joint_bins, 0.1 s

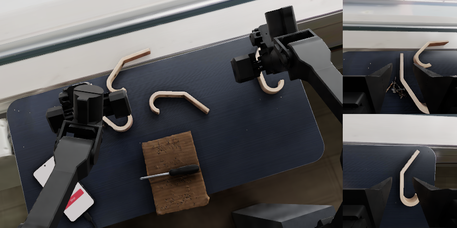R joints -1 117 88 -42 0 -1, 463 -317 57, 33 -1 -94, 0 -100 1, 45. L joints -26 117 78 -10 -16 -18, 491 128 64, 69 -2 -73, -2 -100 1, 45. Camera 198 4 904, 23 -7 -97, -29 -96 0

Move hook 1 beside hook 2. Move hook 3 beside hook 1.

133 129 130 128 127 126 132 128 128 128 128 128 128 133
